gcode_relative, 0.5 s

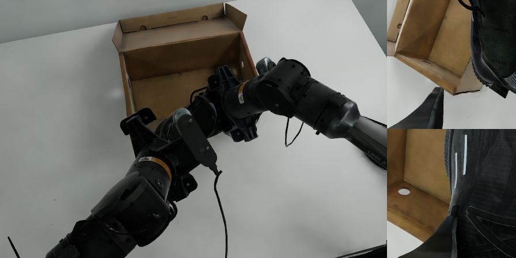R 354 -61 203, 37 26 -89, -88 -21 -43, 81. L 273 64 277, 64 -20 -74, -75 -34 -56, 100. Camera 40 67 810, 42 -10 -90, -22 -98 0

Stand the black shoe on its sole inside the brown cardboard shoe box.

T1 G91 G1 X0.0 Y0.1 Z-0.3 A0.0 B0.1 C-0.1 S40.6
T2 G91 G1 X0.8 Y-6.5 Z-0.6 A1.1 B-0.1 C-0.6 S100.4
